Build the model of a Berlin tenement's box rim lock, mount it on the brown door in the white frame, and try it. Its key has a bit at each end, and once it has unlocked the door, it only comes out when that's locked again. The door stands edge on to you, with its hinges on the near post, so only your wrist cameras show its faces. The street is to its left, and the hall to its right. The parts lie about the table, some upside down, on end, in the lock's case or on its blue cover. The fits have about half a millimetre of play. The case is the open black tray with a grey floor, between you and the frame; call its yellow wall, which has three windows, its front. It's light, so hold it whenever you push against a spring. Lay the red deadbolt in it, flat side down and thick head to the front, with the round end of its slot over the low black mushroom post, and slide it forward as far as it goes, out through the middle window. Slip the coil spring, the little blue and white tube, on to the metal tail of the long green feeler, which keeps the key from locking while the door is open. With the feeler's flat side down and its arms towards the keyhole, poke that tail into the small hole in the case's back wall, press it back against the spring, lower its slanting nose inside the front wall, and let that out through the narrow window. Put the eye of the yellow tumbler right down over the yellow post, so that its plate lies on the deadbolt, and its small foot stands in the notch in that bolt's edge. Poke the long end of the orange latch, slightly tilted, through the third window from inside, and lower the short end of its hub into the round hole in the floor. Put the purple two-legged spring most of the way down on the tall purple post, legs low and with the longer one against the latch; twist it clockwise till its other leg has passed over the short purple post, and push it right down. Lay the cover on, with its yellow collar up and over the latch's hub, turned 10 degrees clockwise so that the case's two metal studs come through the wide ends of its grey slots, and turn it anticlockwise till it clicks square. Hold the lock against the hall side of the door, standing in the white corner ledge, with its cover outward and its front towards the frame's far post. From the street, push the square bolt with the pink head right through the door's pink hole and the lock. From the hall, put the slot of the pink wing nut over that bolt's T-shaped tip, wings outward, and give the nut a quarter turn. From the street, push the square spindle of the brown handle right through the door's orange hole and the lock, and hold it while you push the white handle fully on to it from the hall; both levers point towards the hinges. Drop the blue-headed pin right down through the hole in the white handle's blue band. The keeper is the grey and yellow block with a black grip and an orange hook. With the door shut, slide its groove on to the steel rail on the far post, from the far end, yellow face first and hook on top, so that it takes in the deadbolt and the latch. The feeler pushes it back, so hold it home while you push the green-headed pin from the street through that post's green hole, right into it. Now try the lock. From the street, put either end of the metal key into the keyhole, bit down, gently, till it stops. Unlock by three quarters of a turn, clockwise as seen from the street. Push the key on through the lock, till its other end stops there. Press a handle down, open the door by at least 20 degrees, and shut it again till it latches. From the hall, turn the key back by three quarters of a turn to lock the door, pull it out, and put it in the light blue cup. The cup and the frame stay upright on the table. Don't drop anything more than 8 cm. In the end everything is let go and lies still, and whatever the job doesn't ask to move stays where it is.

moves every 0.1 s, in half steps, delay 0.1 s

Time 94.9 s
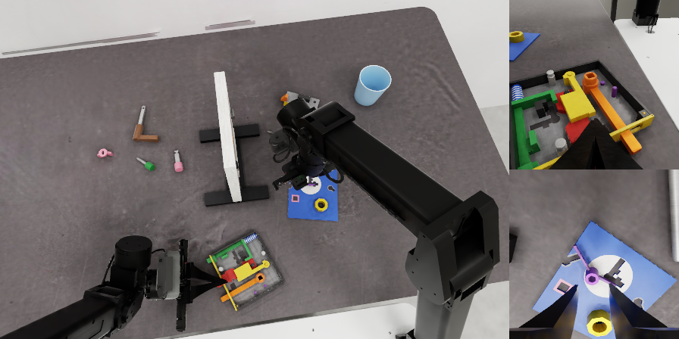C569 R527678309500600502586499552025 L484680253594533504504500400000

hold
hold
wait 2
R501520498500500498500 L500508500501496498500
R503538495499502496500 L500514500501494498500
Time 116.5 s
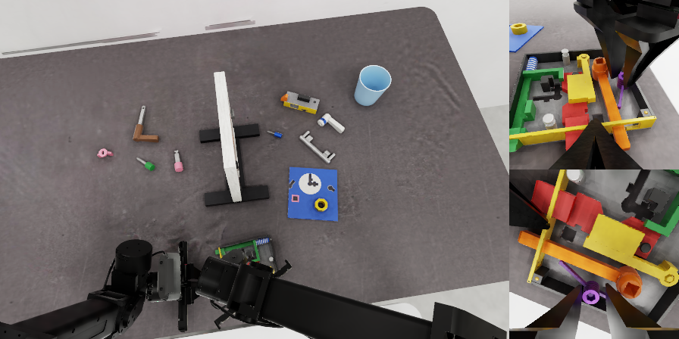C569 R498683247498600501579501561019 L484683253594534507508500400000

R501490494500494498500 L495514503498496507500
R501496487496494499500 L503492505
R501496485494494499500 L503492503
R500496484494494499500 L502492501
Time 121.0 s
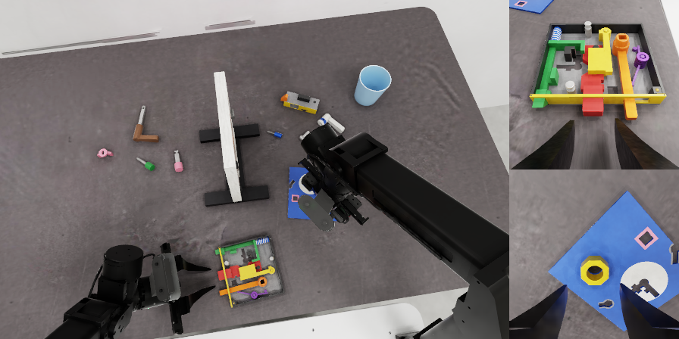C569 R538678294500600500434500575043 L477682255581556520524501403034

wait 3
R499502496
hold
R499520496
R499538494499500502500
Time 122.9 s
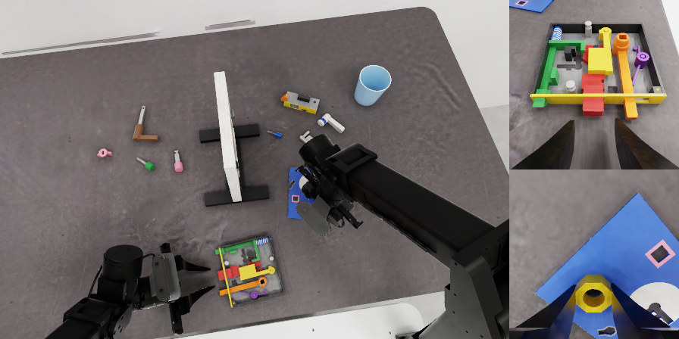C569 R538686294499600499433500574028 L476682255580556520524501403034

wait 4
R498476499 L491496498
R498450499 L483490498
R475440473500498500490 L491494496
R454444447 L505500495
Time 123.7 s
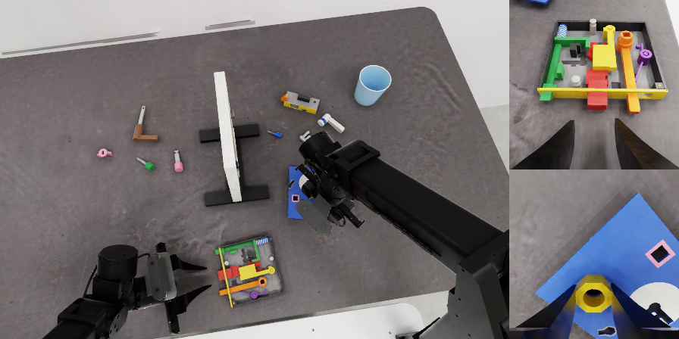C569 R538683293498600498433500574028 L474682255580557521526501403034

R442456422500496500490 L514504497
R443460417 L516506500
R450462414500500500490 L511504501
R453464411500500498490 L505502503
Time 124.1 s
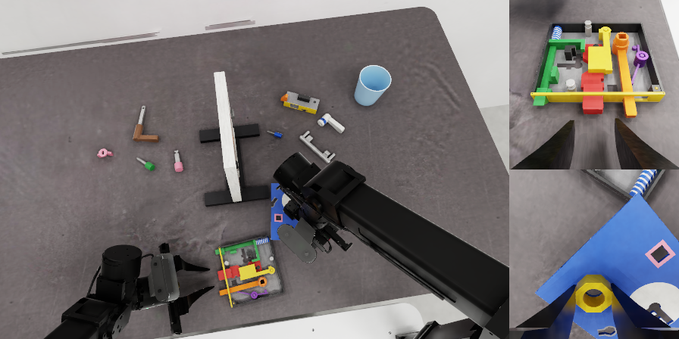C569 R526673278497600498429499571028 L476682255580556520524501403034

R453472411501498498490
R449480412502498500490
R439500427502498500490
R430516441504496499490
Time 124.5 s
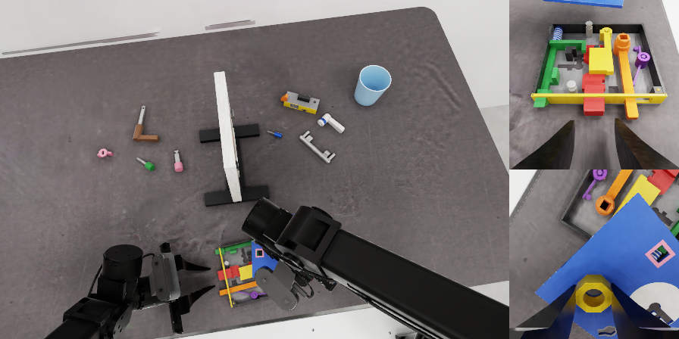C569 R516669260498600497426501567028 L476682255580556520524501403034

R432526459504498501490
R441528469505498503490
R462530489505500503490
R479534499
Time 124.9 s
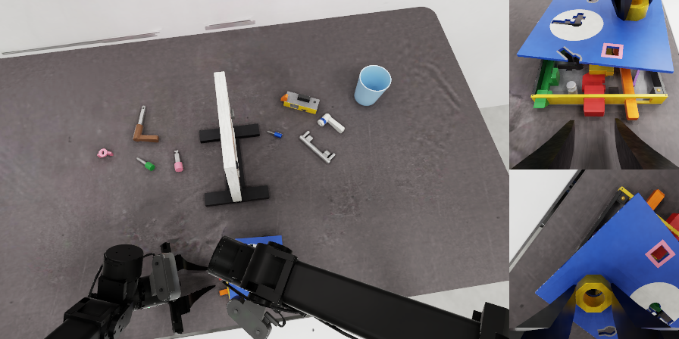C569 R505675251499600496423501564028 L477682255580556520524501403034

R491520506505502503490
R494506508
R494498508
R496496507
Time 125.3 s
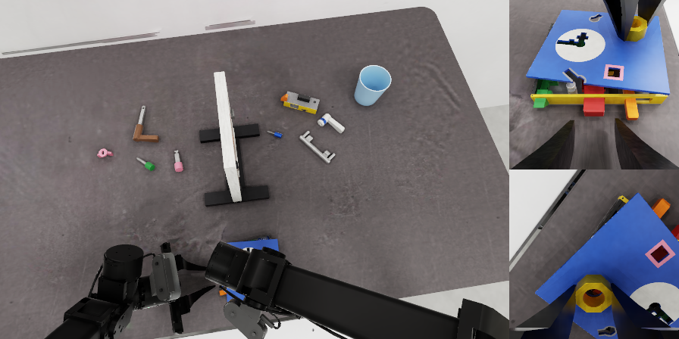C569 R504679250499600497423501564028 L477682255580556520524501403034

R498496507
R498496507
R498496507
R499496504
R499498502
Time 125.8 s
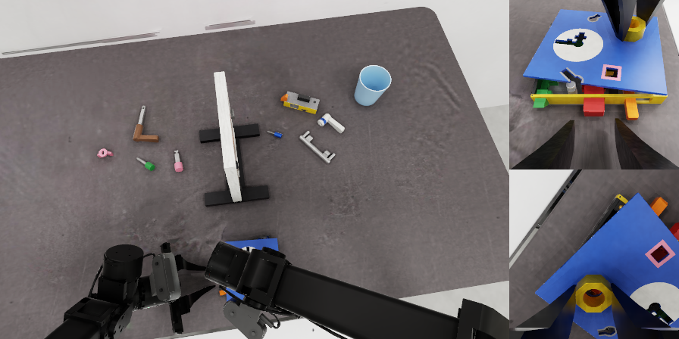C569 R504679251498600498423500564028 L477682255580556520524501403034

hold
hold
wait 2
R499500504501500498490 L509506502
R500500508 L517514504
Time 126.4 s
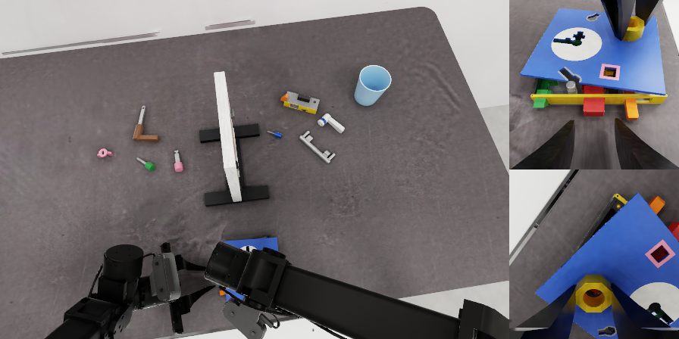C569 R503679251498600499423499564028 L477683255580556520524501403034

R501502506 L523516509
R505504503 L523512511
R504504501 L515506509
R504504501 L503500505
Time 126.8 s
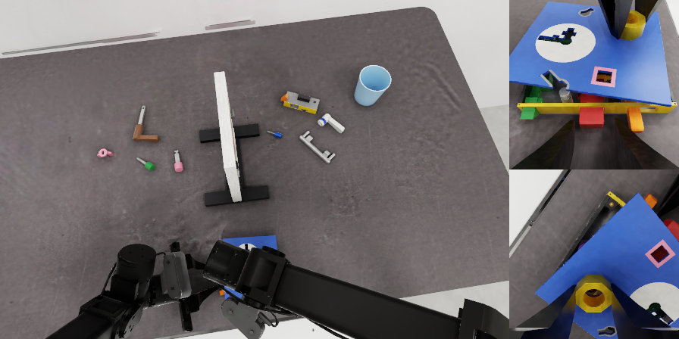C569 R503678252498600500424498564028 L481685256580556520523500403034

R504504501 L500500502500500498466
R502504500 L500500502500500500466
L500498500500500500480
L500498500500500500482
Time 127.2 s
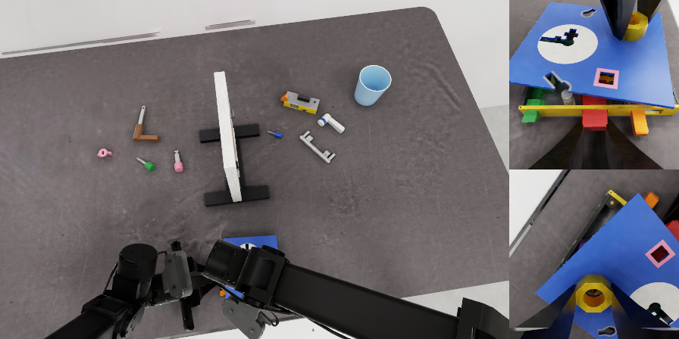C569 R503678252498600499423499564028 L481686256580556520524501403018

L500498500500500500482
L500498500500500500482
hold
hold
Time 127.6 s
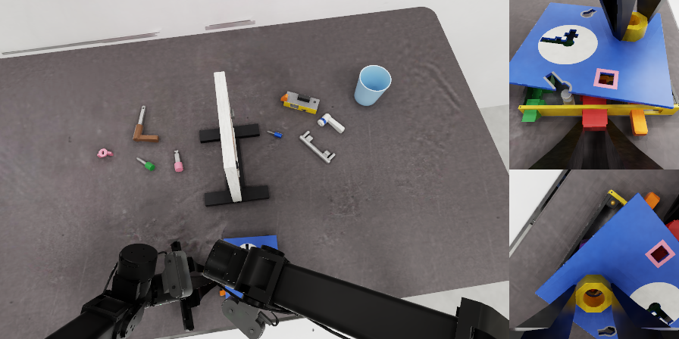C569 R503679252499600499423499564028 L481686256580556520524500403018

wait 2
R502502501501500498490
R505502503501498498490
R504502501
hold
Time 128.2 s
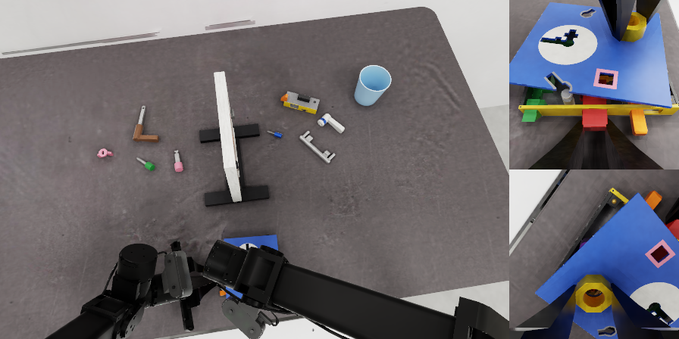C569 R503679252500600500423500564028 L481686256580556520524500403018

hold
hold
R504502501
R504502501
hold
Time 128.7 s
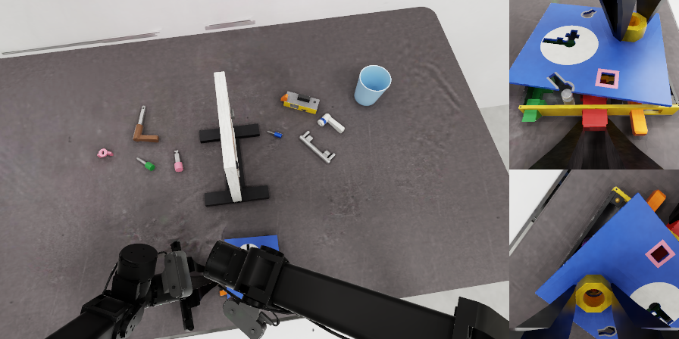C569 R504679252500600500423500563028 L481686256580556520524500403018

hold
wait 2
R498504500
R498512500
R498516500
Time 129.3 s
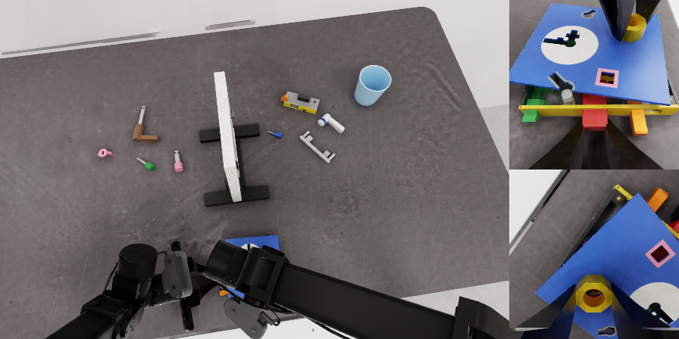C569 R504679252500600500423500563028 L481686256580556520524500403018

R498518500
R500500500
hold
hold
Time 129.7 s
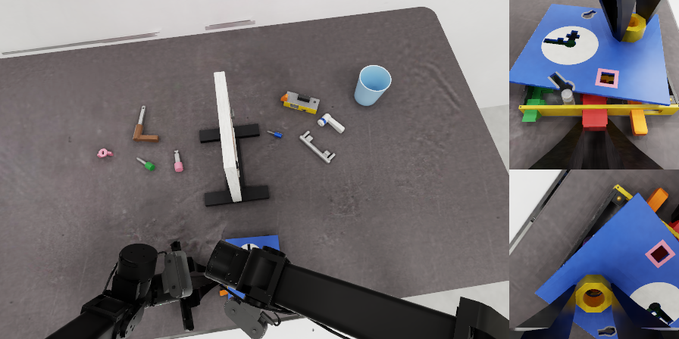C569 R504680252500600500423500563028 L481686256580556520524500403018

hold
R498504500
R499504502
R498504500
R500504498
R498504499
R496504499
R496504501
R497504503
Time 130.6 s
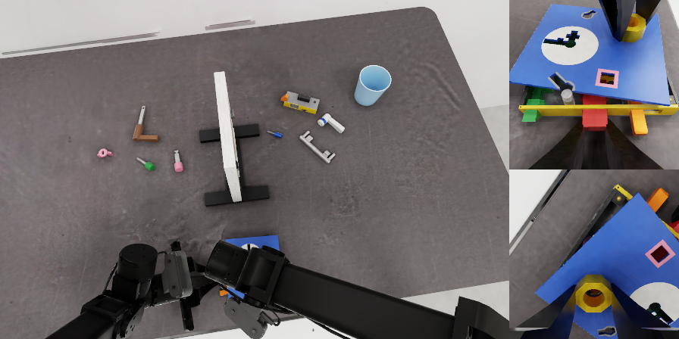C569 R504680252500600500423500563028 L481686256580556520524500403018

R500504502
R504502499
R501502498
R497500497
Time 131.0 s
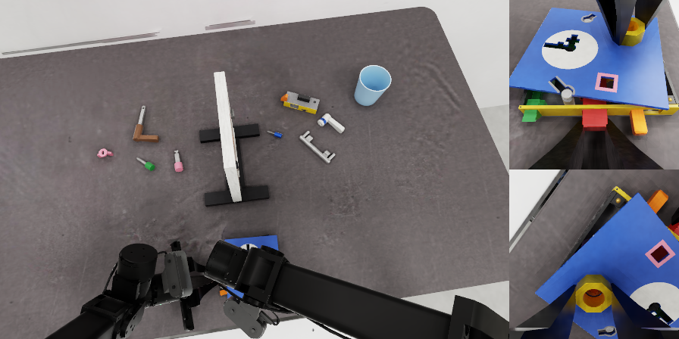C569 R504680252500600500423500563028 L481686256580556520524500403018

R496500499
R495500503
R499504502
R502506500
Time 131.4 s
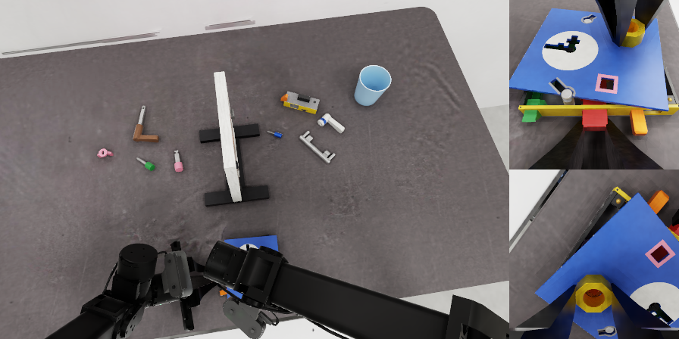C569 R504681252500600500422500563028 L481686256580556520524500403018

R502510500
R500510500
R500508500
R502506500
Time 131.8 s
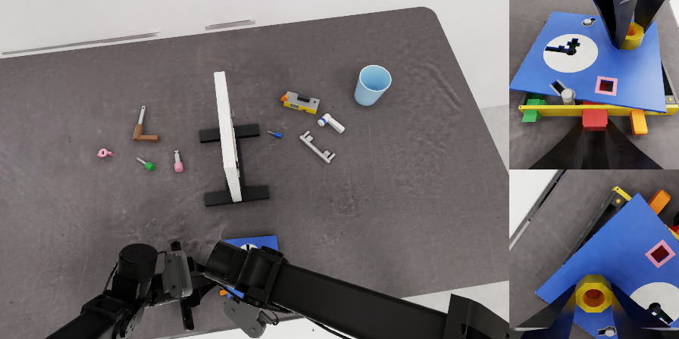C569 R504682252500600500423500563028 L481686256580556520524500403018

R502506500
R502506500
R502506500
R502506500
R502506500
R502506500
R502506500500488500490
R502506500500476500490
R502506500500468500490
R502506500501466498490
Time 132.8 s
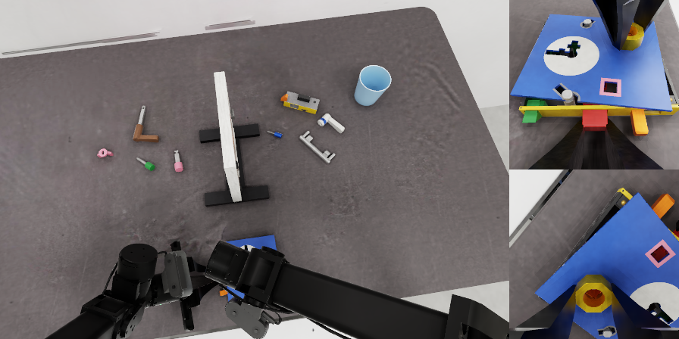C569 R504682252499600500419500559028 L481686256580556520524500403018

R502506500501476498490
R502506500500486498490
R502506500500498500490
R502506500500502500490
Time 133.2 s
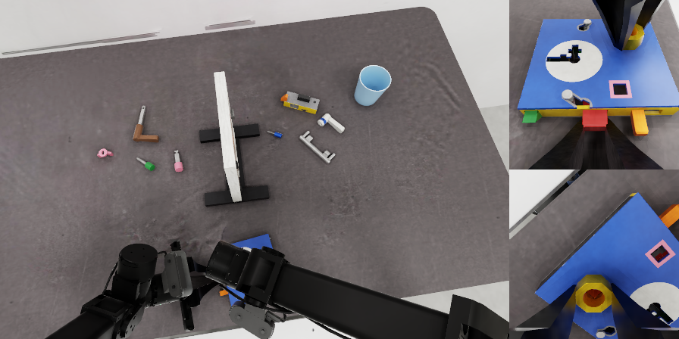C569 R504682252499600499412500548028 L481686256580556520524500403018

R502506500
R502506500
R502506500
R502506500
R502506500
R500506500
R502506500
R502506500
R502506500
R502506500
R502506500 L500500500500500500519
R500506500 L500500500500500500519
R500506500 L498502500500500500515
R502506500 L495506503
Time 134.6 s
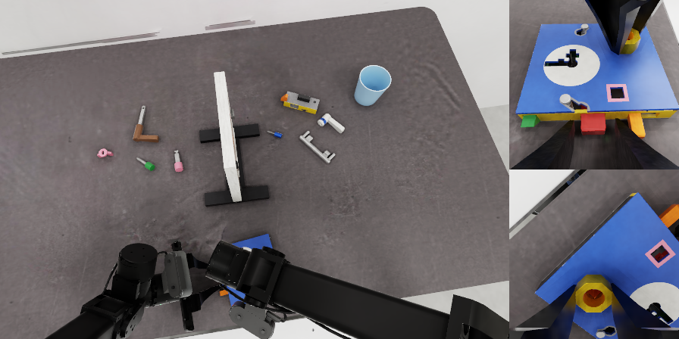C569 R504682252499600499412500548028 L481685256581555519523500403035

R502506500 L496506501
R502506500 L496506501
R500506500 L496506501
R502506500 L481492497
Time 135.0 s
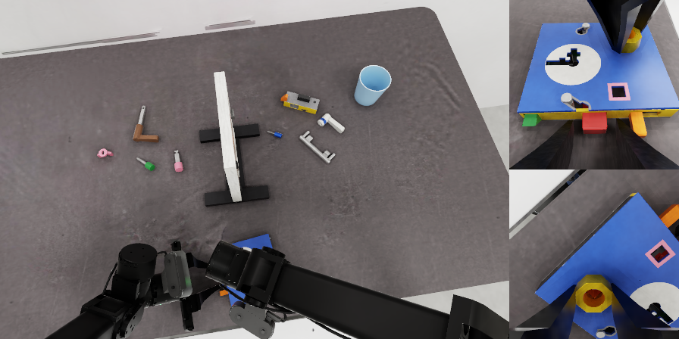C569 R504682252499600499412500548028 L481685256581555520523500403035

R502506500 L465480492
R500506500 L459472485
R500506500 L462470480
R502478501 L471486509490490509500
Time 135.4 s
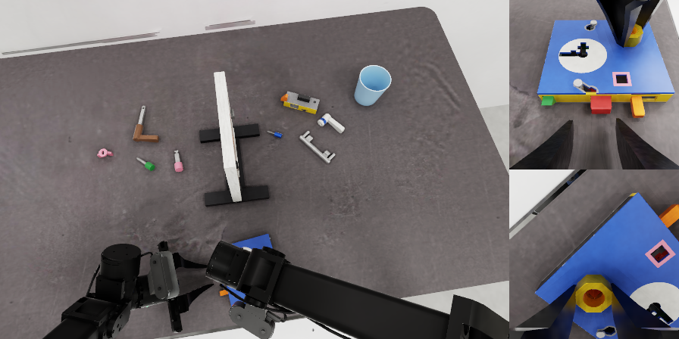C569 R504682252499600499412500548028 L475681256580556522526501403035

R504450501500504500490 L480502538482474519500
R522438532493536512490 L477508574480452528500
R538440563485566524490 L469508592477438530500
R555448581481586533490 L464498604481424525500
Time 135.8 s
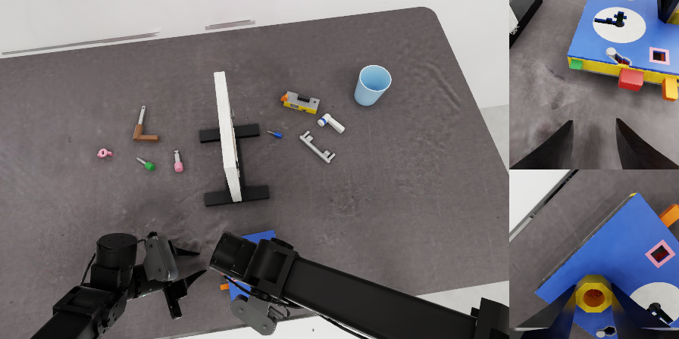C569 R506675256495600497419497559028 L470681265567568530543498410035

R556452575480586538490 L462490606487418522500
R552448568479586542490 L462476606496412516500
R548446569482586546490 L460466607501410512500
R528446573484582553490 L461464600509408504500
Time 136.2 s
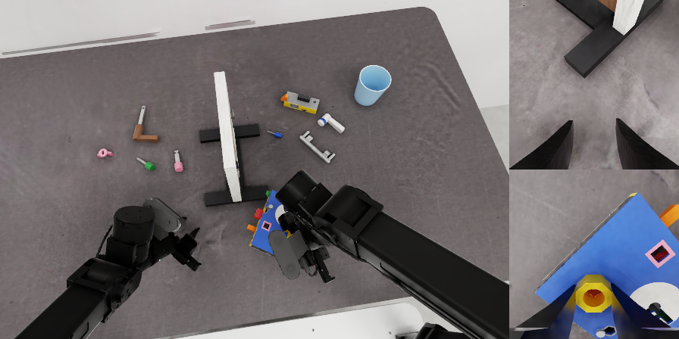C569 R519667271472596496466494594028 L464678285535578552581502442035

R508444581486580559490 L460466596516406500500
R480438595486572567490 L464482589525408494500
R464432606487564571490 L470494586534410489500
R449428609486550576490 L476512568530430488500
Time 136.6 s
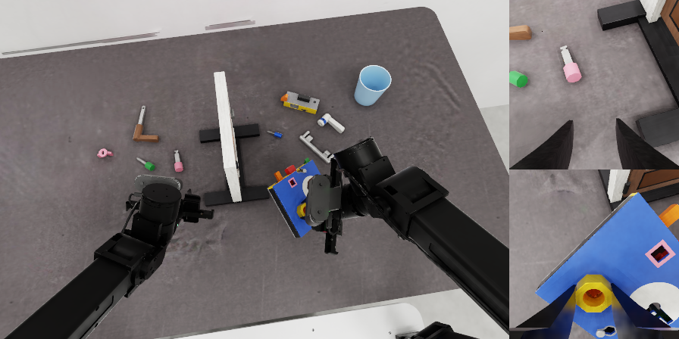C569 R523660285447585508514500599028 L459674301504573568599506487035

R442426609486540578490 L479518557526450489500
R435420605483528580490 L484524543517472494500
R431412604481518583490 L490528533510486498500
R434412591475500584490 L493514520506494501500
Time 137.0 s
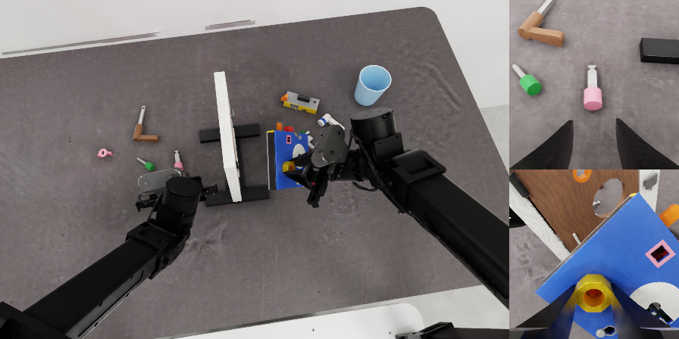C569 R515653305421558520540524588028 L456679311484563576598501521035

R441416576472484587490 L495502512
R463438544469466574490 L496496507
R483458516469454559490 L495498503
R483476490478456536490 L495498503
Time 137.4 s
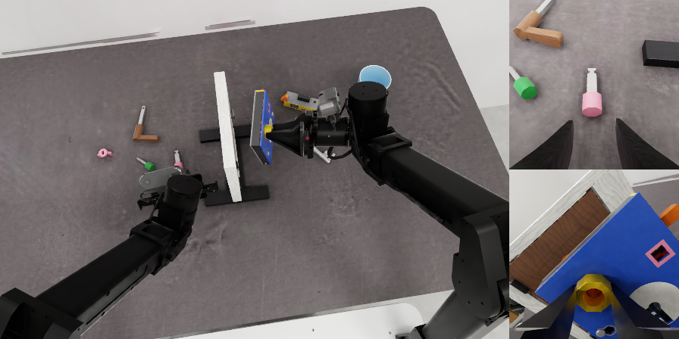C569 R505644322401513507514563577028 L455681313483562577598500522035

R474492478488464519490 L495498503
R460490479498478509490 L497498503
R453490485503490505490
R469488493507498502490
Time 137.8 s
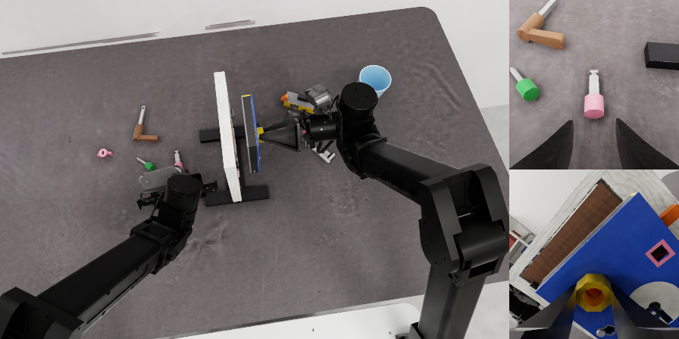C569 R500645320401500488492572568028 L455681314482561577597500523035

R488488503509502502490
R500488508509502502490
R499486506509502504490
R499486504509500504490
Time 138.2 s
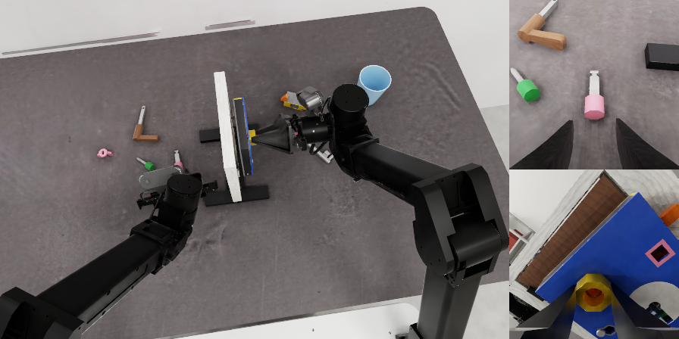C569 R498645319401500488492573568028 L455681314481561577597500523035

R499488502509500504490
R499492502
R500496502
hold
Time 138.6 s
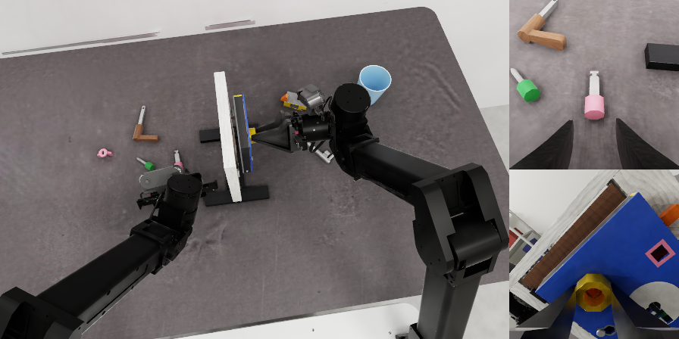C569 R498643319401499488491570571028 L455681314481561577597500523035

hold
hold
hold
hold
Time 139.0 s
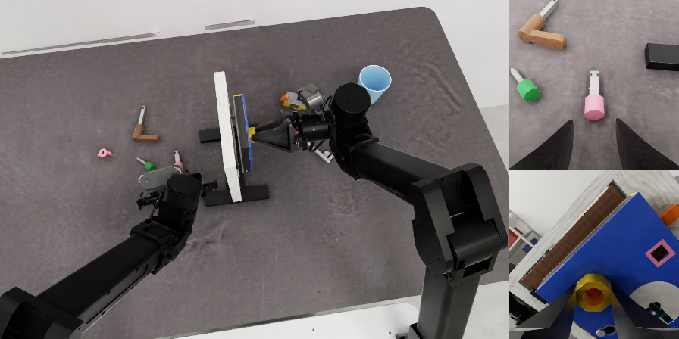C569 R498643319401499488491570571028 L455681314481561577597500523035

hold
L497512513
L493524529
L492524527
L499514521
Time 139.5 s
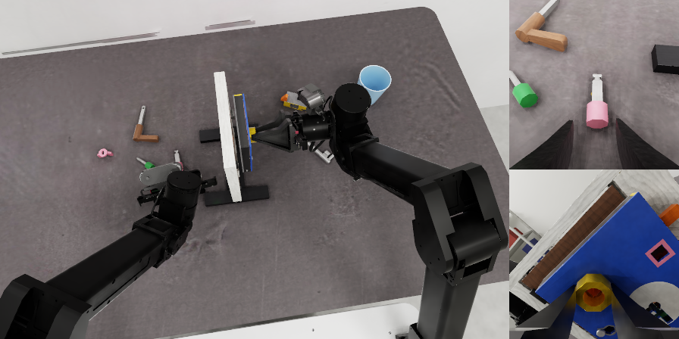C569 R498643320401499488491570571028 L453684317480561577597501525035

L503508514
L504508509
L503506505
L505502503
